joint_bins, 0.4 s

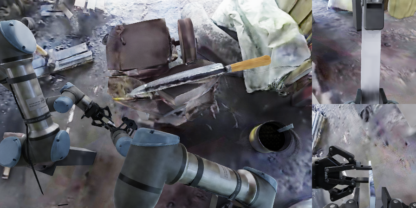R joints -3 -143 -114 22 79 105, 218 199 314, 22 55 -81, -30 -75 -59, 36. L joints -65 -146 -142 -29 58 152, 242 257 235, -33 -75 -57, -92 39 1, 27. Camera 162 -217 1431, 21 21 -96, 30 -95 -14

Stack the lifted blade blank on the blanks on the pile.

129 136 121 126 127 129 123 128 128 128 128 128 128 0
